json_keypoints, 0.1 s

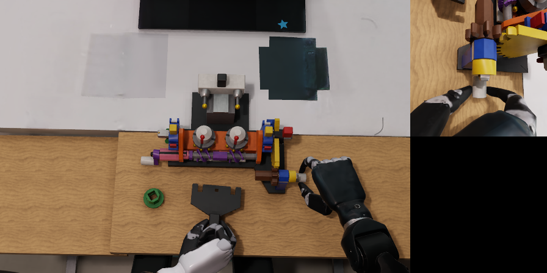R 449 -166 35, 25 52 -82, 94 8 34, 16, tips 10 95 161, 10 137 176, -5 100 117, -19 108 113, -38 117 111. L 340 -5 47, 90 5 -43, 2 -100 -7, 19, tips 11 104 158, 12 151 161, 26 112 111, 34 109 111, 57 108 108. Camera 119 -9 1117, 35 3 -94, 10 -100 0
{"right": {"points": [418.8, -228.2, 133.5, 432.0, -167.5, 29.3, 465.8, -164.7, 41.4], "thumb": [10.2, 94.9, 160.9], "index": [10.0, 136.5, 176.0], "middle": [-4.9, 100.5, 117.5], "ring": [-19.4, 108.3, 113.1], "little": [-38.3, 117.1, 110.5]}, "left": {"points": [232.0, -10.2, 97.8, 340.7, -24.0, 45.3, 340.1, 14.5, 48.1], "thumb": [10.6, 104.4, 157.6], "index": [11.5, 150.6, 160.7], "middle": [25.9, 112.5, 111.2], "ring": [34.2, 109.0, 110.9], "little": [57.4, 107.9, 107.6]}}

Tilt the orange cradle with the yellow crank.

{"right": {"points": [427.6, -227.9, 139.1, 449.4, -166.3, 38.0, 468.1, -164.8, 44.9], "index": [10.0, 136.2, 175.9], "middle": [-4.9, 100.5, 117.3]}, "left": {"points": [237.0, -19.0, 104.3, 345.6, -21.1, 52.4, 344.8, -1.2, 53.7], "middle": [25.8, 112.5, 111.1]}}
